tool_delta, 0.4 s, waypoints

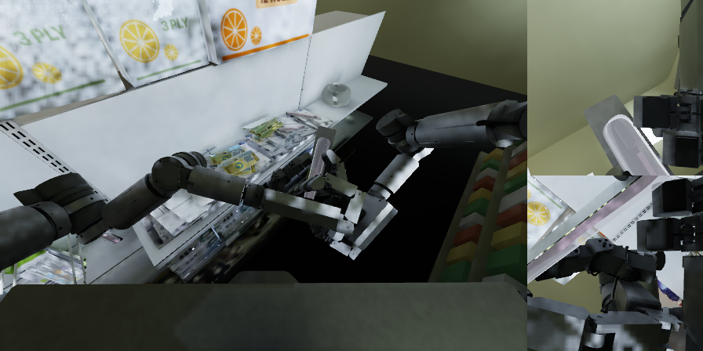R 122 417 259, -84 -38 38, 39 6 92, 20, tips -110 -53 141, -110 -79 139, -81 -89 137, -51 -80 42, -35 -101 42. L 120 279 276, 33 -41 85, 81 -34 -48, 22, tips -108 60 139, -115 94 131, -78 95 135, -47 84 41, -28 103 41. Base. Camera 688, 0 77 63, 100 0 0

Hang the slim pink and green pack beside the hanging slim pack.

R497503501501502496496t500501501i500500500r500500499l500500499 L499500497497504503496t500500500i500500500m500500500r500500500l500500500 B500500500
